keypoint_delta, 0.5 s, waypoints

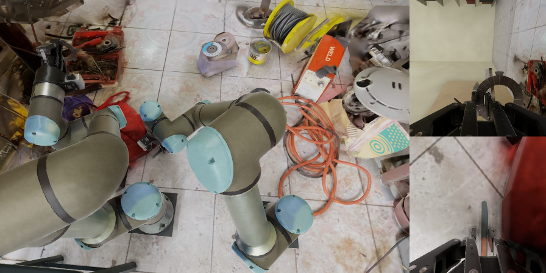R -163 1028 463, 0 100 0, -72 0 70, 23. L -438 568 595, -14 0 99, 0 100 0, 17. Camera 1042, 2 89 45, 100 -2 0

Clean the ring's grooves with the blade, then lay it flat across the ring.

R500501500484499516517499484 L500500500500483500500517500
